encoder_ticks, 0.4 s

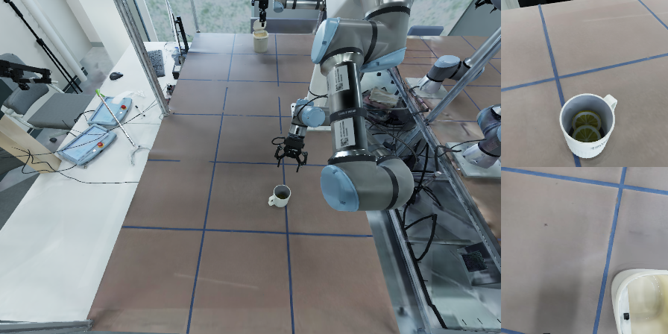R joints 91 -113 114 -87 137 -8, 341 -788 248, 5 5 -100, 17 -98 -4, 88. L joints -9 -71 -141 -69 -81 -159, 216 542 163, 17 58 -80, 96 -29 0, 88. Camera 378 1118 1024, 2 -56 -83, -100 -3 0
3079,764,3349,1054,3608,1961,88,1951,1246,448,1257,1125,242,88

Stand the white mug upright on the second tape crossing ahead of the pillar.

3079,764,3349,1054,3608,1961,88,2006,1069,581,1557,1197,136,88
